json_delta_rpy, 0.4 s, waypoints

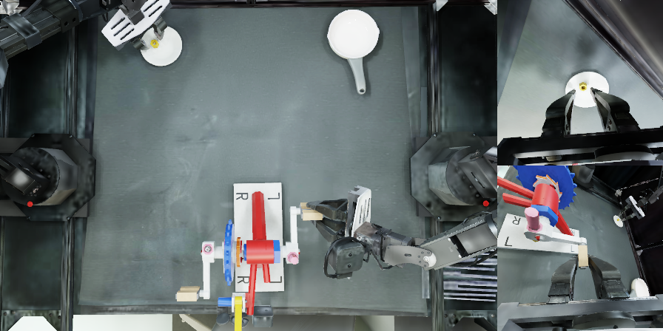R -71 -121 143, 27 77 -58, 90 1 43, 16. L 322 233 30, 1 1 -100, 65 -76 0, 29. Camera -21 -3 832, 6 1 -100, 0 -100 -1

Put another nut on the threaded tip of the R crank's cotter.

{"right": {"position": {"x": 0.7, "y": -1.2, "z": -2.0}, "rotation": {"roll": -0.2, "pitch": 0.1, "yaw": -0.1}, "grip": 0.24}, "left": {"position": {"x": 0.8, "y": 0.7, "z": -13.2}, "rotation": {"roll": 0.0, "pitch": 0.0, "yaw": 0.2}}}
